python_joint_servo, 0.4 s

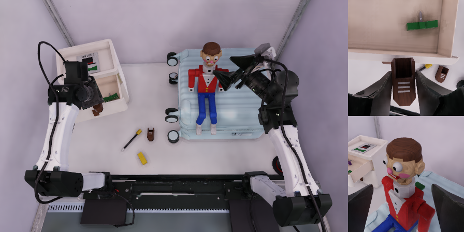R joints 4 58 62 10 -38 9, 314 -173 451, 71 68 20, 69 -72 0, 84. L joints -1 73 85 -63 -12 -20, 295 325 287, 62 19 -76, 37 -92 7, 31. Camera -198 -24 971, 52 4 -85, 1 -100 -4
right.servo_j([0.078, 1.012, 1.080, 0.176, -0.665, 0.151])
right.gripper.move(0.084)
left.servo_j([-0.020, 1.278, 1.486, -1.107, -0.214, -0.356])
left.gripper.move(0.031)

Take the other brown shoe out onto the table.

right.gripper.move(0.085)
left.servo_j([-0.224, 1.208, 1.378, -1.116, -0.343, -0.556])
left.gripper.move(0.000)
